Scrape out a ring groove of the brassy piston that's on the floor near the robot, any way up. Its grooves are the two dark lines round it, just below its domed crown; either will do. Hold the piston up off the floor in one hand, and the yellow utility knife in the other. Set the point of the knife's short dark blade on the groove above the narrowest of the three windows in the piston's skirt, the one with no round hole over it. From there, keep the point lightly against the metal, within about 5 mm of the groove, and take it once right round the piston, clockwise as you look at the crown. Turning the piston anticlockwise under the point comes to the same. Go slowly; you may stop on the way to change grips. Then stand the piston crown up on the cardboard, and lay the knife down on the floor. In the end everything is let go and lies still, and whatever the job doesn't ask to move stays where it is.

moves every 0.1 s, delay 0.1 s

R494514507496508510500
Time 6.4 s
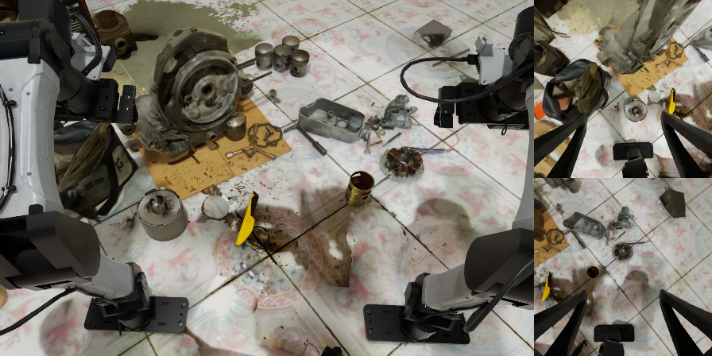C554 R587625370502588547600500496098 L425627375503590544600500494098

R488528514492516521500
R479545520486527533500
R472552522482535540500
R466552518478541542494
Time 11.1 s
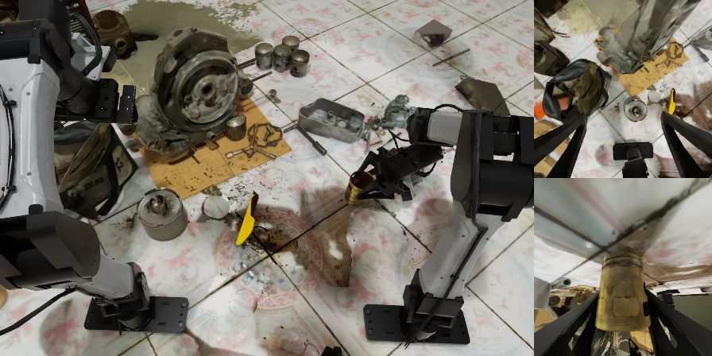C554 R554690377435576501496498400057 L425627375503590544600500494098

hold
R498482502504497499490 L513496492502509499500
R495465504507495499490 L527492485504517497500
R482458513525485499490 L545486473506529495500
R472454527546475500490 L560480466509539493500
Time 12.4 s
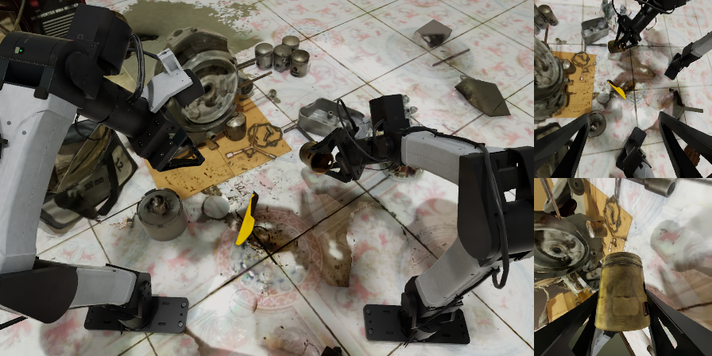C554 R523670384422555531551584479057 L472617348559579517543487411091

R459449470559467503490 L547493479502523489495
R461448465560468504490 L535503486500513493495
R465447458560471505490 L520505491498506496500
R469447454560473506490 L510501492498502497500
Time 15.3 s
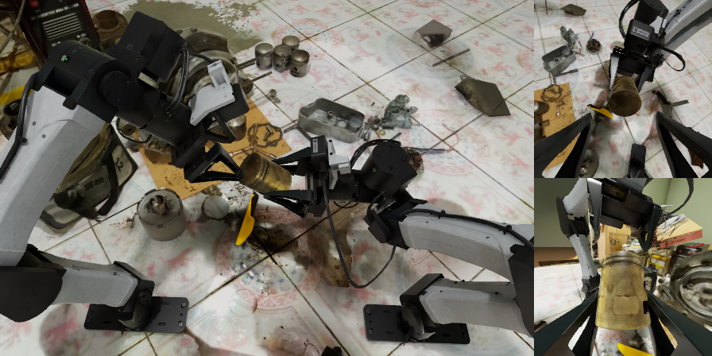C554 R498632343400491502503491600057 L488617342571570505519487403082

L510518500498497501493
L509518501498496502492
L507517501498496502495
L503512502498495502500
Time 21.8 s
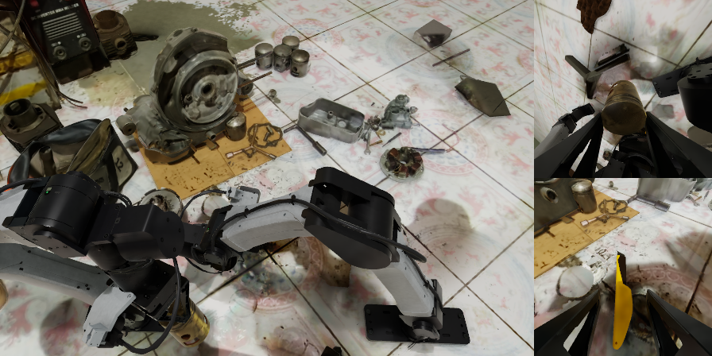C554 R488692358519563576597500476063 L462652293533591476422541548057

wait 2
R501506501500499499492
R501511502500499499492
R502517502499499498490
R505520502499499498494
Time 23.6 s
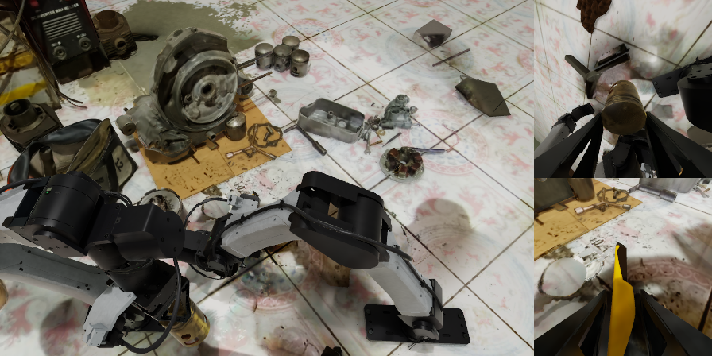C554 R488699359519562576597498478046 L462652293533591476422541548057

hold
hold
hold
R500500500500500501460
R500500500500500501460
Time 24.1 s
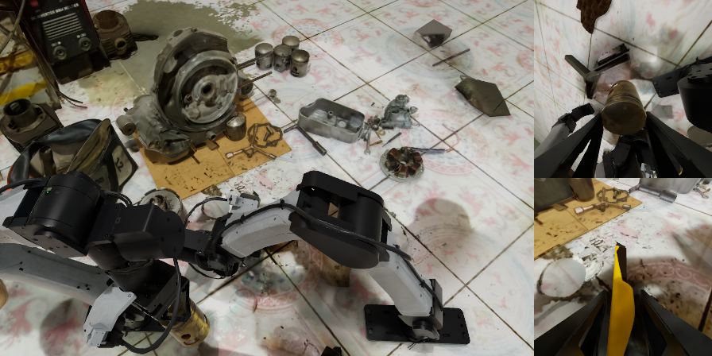C554 R488700359518562576598498478027 L462653293533591476422541548057

R501499499500500500474
R501499499499500500474
R500499499499500500474
R501483498500499500490
R501467497500498501490
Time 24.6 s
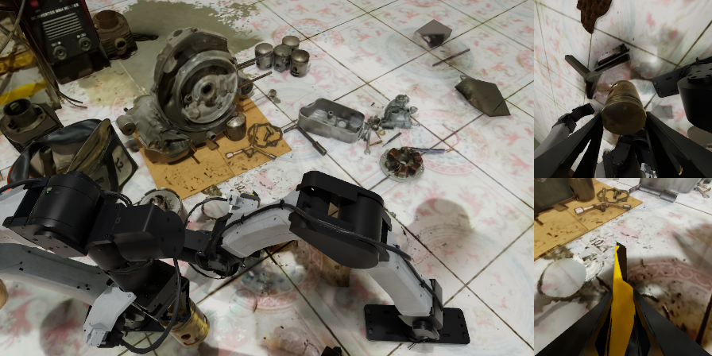C554 R489700359519562576598497478027 L462652293533591476422541548057

R506455487501489502490
R507446478503481505490
R512452469504474503490
R513462462505469500490
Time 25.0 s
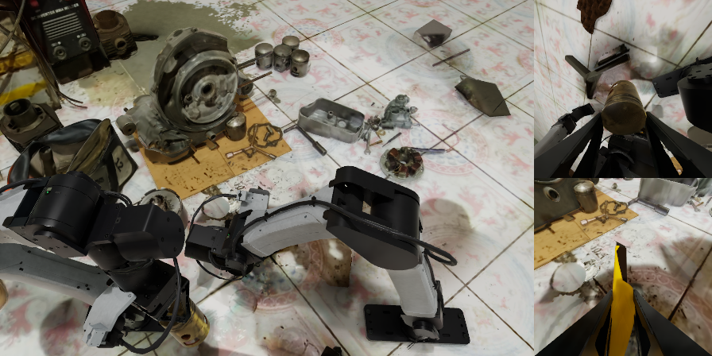C554 R494686352502561579600503495027 L462652293533591476422541548057

R518470460505467498490 L512504512505494501490
R521472460506466496490 L523508525510489502490
R519472460506465497490 L535512538516484502490
R517473459506465498490 L541513547520481502490
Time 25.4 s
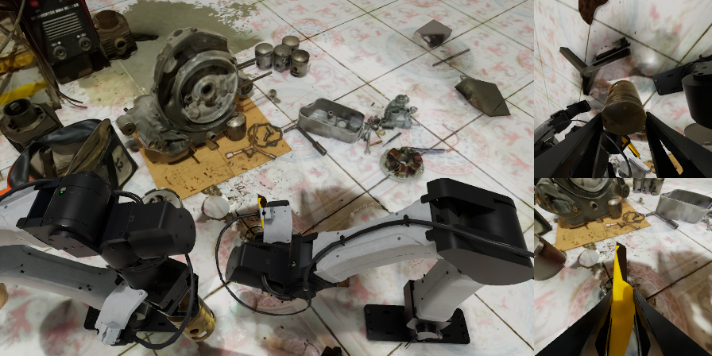C554 R502678341477556579597504525027 L469655298532593484417536542057

R516476460505466498490 L535511545520483502490
R514477460504467499490 L527509540518484502490
R513478460504468501490 L515504528513489500490
R514479460504468501490 L507499519509492499490
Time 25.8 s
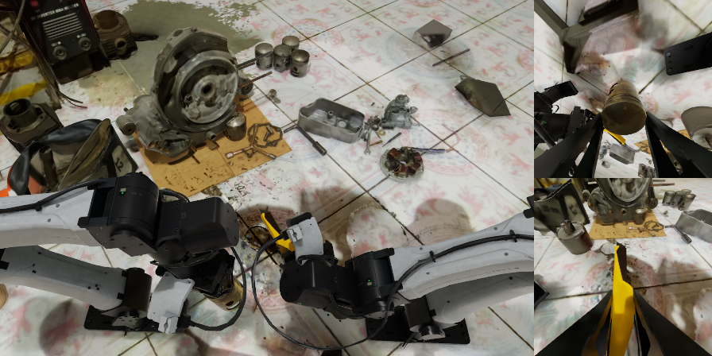C554 R509671329451552570583504556027 L478659308529596502410526535057

R515480459503467501490 L503497512506495498490
R515479458503467502490 L503496509505496497490
R511479457502466503490 L503496508505497497490
R508480457502466504490 L503496508504497497490
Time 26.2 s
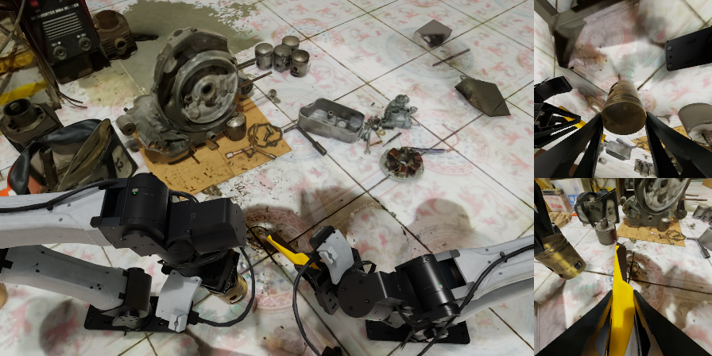C554 R516664317428547551560504580027 L479659309527596504409524533057

R495489471501475502490 L502496506504498497490
R482497483501483501490 L501497504502498498490
R476505492500489499490 L501498502
R477510496501491497490
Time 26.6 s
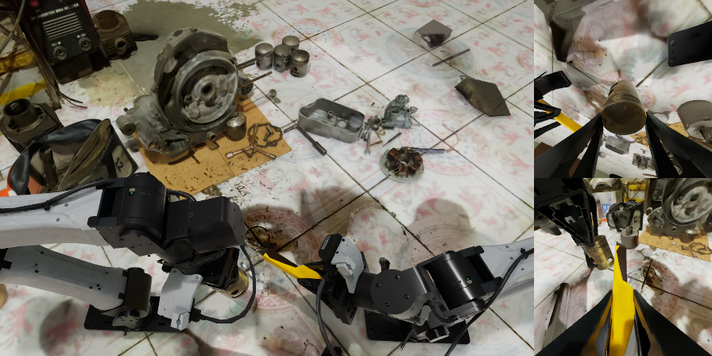C554 R512661312418543539545505589027 L479659311529595508409525532057

R485508494500492496490
R492504492500493497490
R495499492499494500490
R496496494498496501490
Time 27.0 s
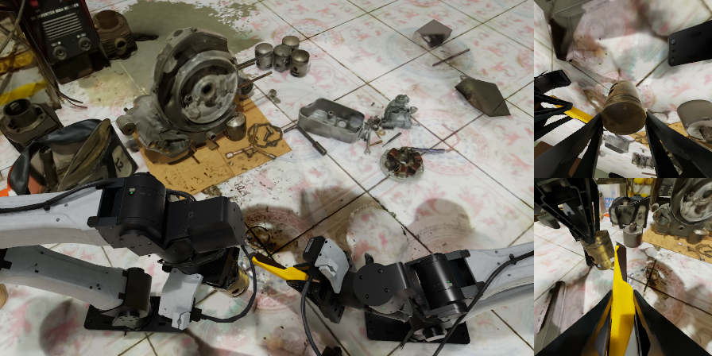C554 R510663312419545536542502591027 L479659311529595508409525532057

R496496494498496501490
R497496494498497501490
R497496496499497501490
R498496497
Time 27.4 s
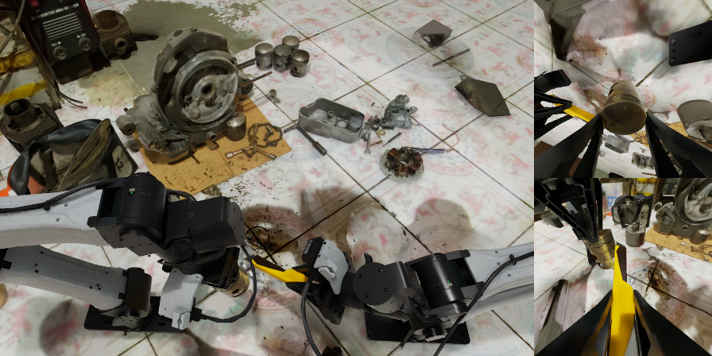C554 R509664311418546534539503592027 L479659311529595508409525532057

R498495498
R498496499
R499496500
R499496500
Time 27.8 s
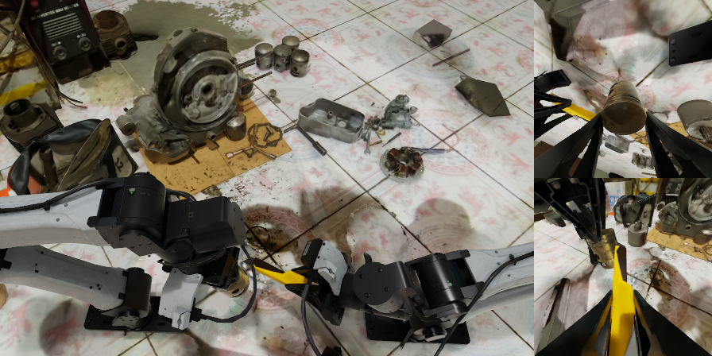C554 R509664311418546533538503592027 L479659311529595508409525532057

R499496500
R499495501
R499496501
R499496500
R500497500
R500498500
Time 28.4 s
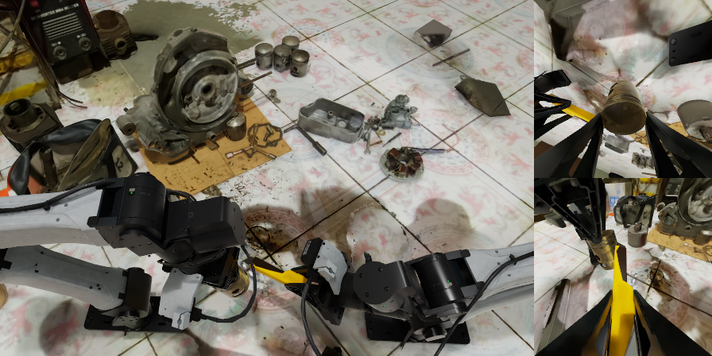C554 R509663311417546533538503592027 L479659311529595508409525532057

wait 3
R500500501500501500490
R500501501500502499490 L500499500501501500490
R498502500
R497503500
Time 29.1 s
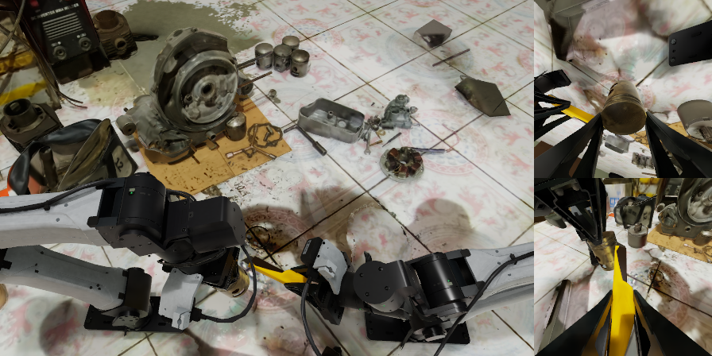C554 R508663311418546533539502592027 L479659311529595508409525532057

R497503498
R497502498
R496502498
R496502498
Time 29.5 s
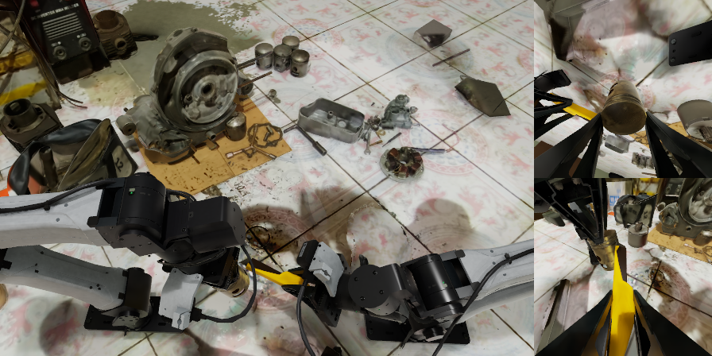C554 R507663310418546534539502592027 L479659311529595508409525532057

R498502498
R499502497
R499502497 L501499500499497499490
R499502497 L501499500498493499490
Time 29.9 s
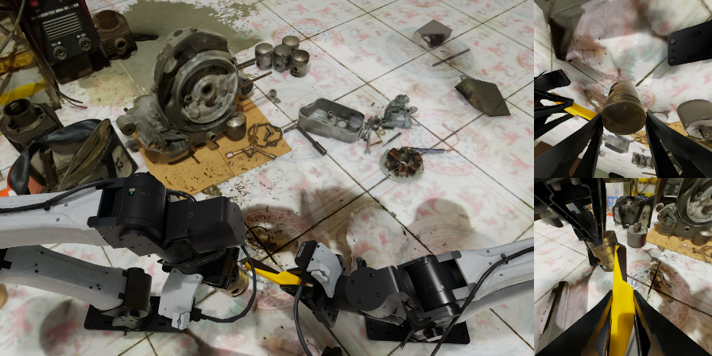C554 R507664310419546535541502591027 L479659311529595508409525532057

R499502498 L501499500496488498490
R499501497 L501499500494483498490
R500501498 L501499500493480497490
R500501498 L501499500493478497490
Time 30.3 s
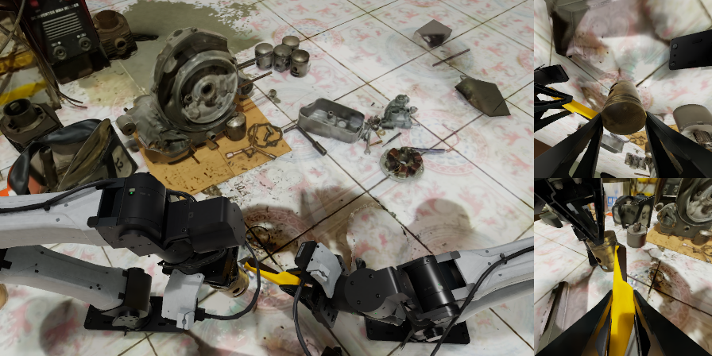C554 R507664310419546536541502591027 L479659311529595508405527517057

R500501498 L501499500493477497490
R500501498 L502499500493477497490
L502499500493476497490
L502499501493476497490
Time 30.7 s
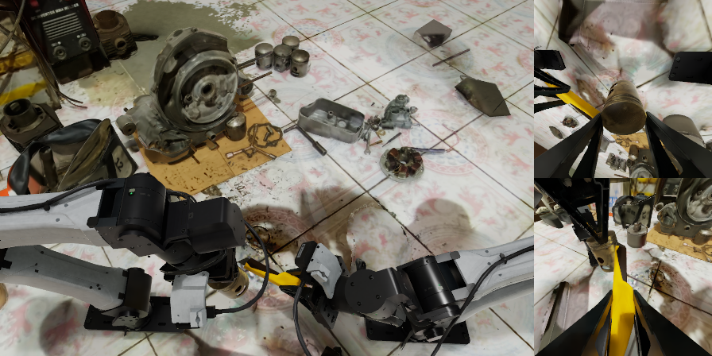C554 R507664310418546535541503591027 L479659311529595508404529498057

L502499501493476497490
L502499501493477497490
L502499501494478497490
L502499501494480497490
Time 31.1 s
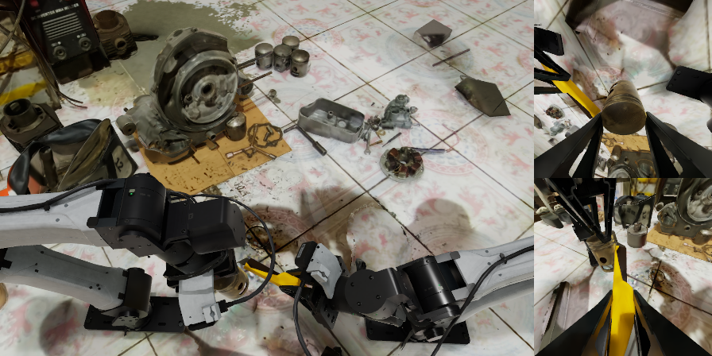C554 R507664310418546535541503591027 L479659311529595508408530475057

L502499501496486498490
L501499501497491499490
L501499501499494499490
L501498501499496499490
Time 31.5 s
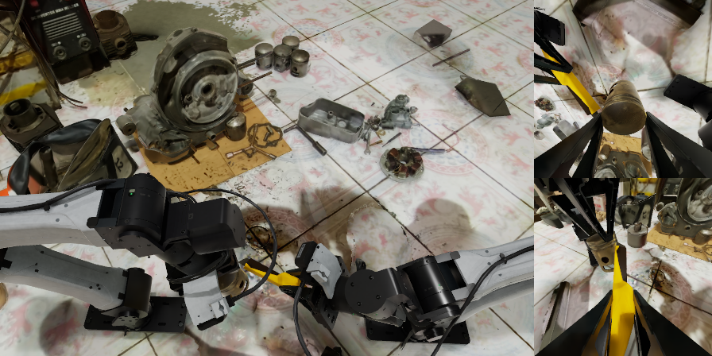C554 R507664310418546535541503591027 L479659311529595508411530467057

L501498501499497499490
L501498501
L501498501
L501499501
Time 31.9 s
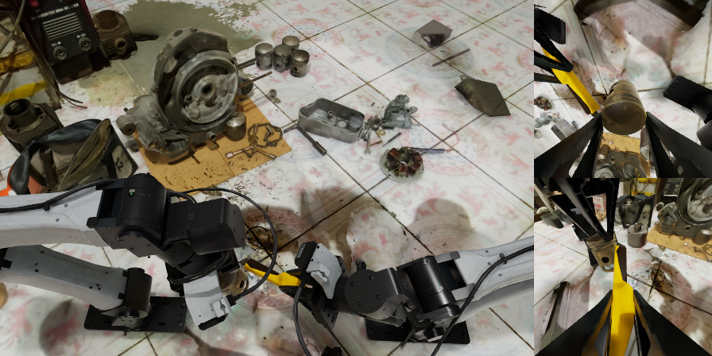C554 R507664310418546535541503591027 L479659311529595508411530465057

hold
hold
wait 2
L501499501499496499490
L501499501498493499490
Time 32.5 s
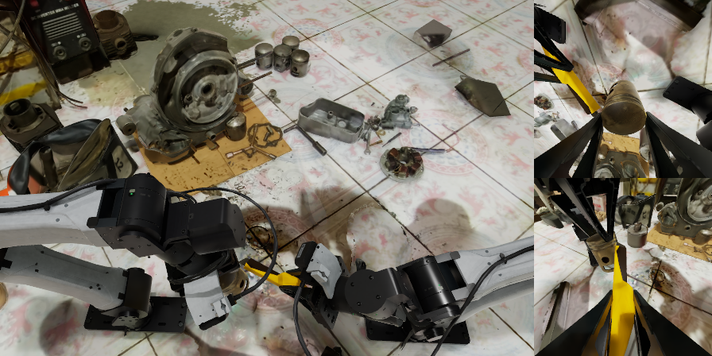C554 R507664310418546535541503591027 L479659311529595508412530464057

L501499501496487498490
L501500501495483498490
L501500501494480498490
L500500501494479498490
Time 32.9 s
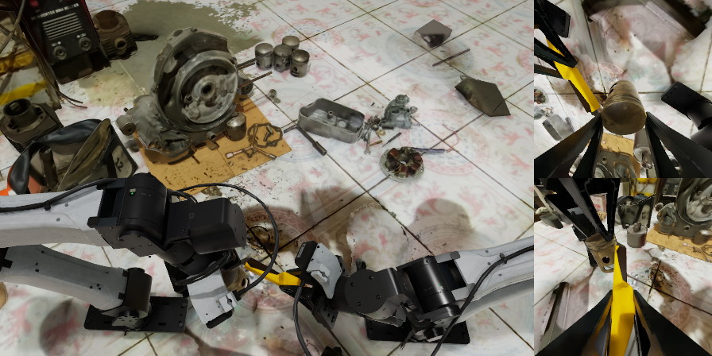C554 R507664310419546536541503591027 L480658311530595508418530452057

L500501501494479498490
L499501501494479498490
L499501502494478499490
L499501502494478499490
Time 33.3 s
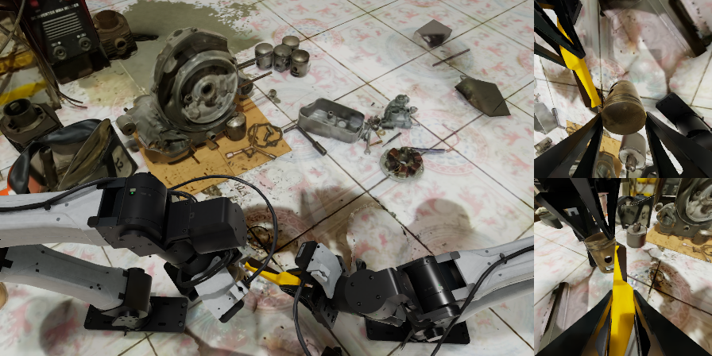C554 R507664310419546536541503591027 L480658311530595508430528434057

L499501502494478499490
L499501502495478499490
L498502503495478499490
L498502503495478499490
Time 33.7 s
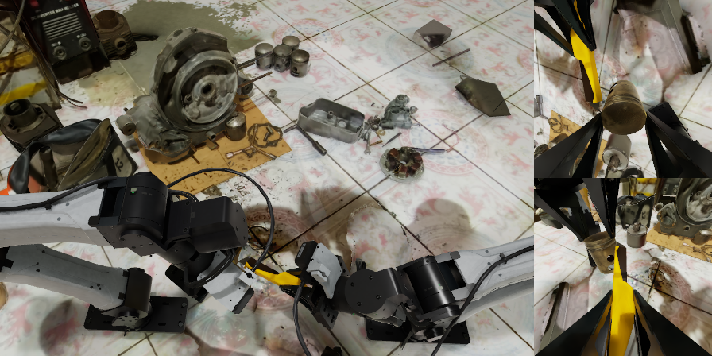C554 R507664310419546536541503591027 L480658310530595508446524419057

L498502503495478499490
L498502504495478499490
L498502504495478499490
L498502504495478499490
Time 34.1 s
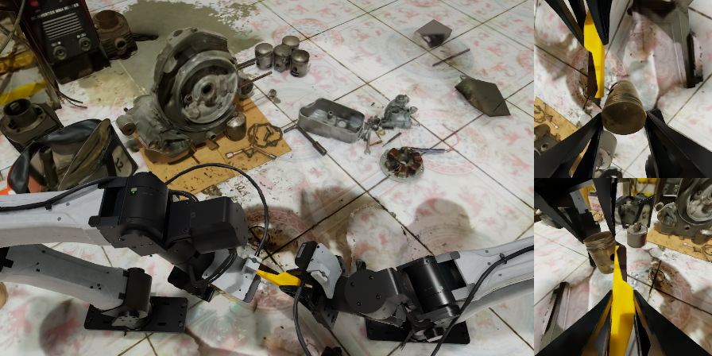C554 R507664310418546535541503591027 L480658310530595507464518409057

L498502504495478499490
L498502505495478499490
L498502505496477499490
L498502505496477499490
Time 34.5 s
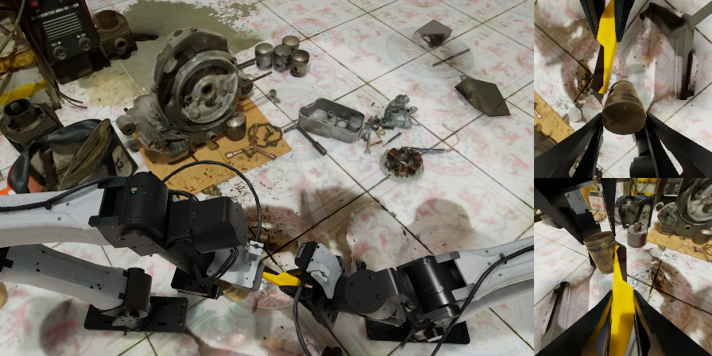C554 R507664310418546535541503591027 L480658310530595507486512402057

L498502505496477499490
L498502505496478499490
L498502504496480499490
L498502504496482500490
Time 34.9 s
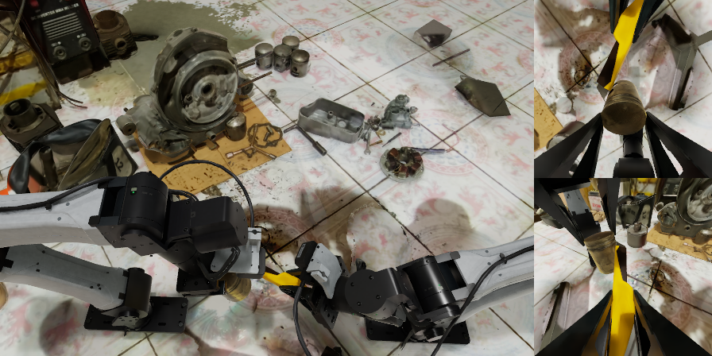C554 R507664310418546535541503591027 L480658311530595508504507400057

L498502504498487500490
L498502504500492500490
L498502505501495501490
L498502505502497501490
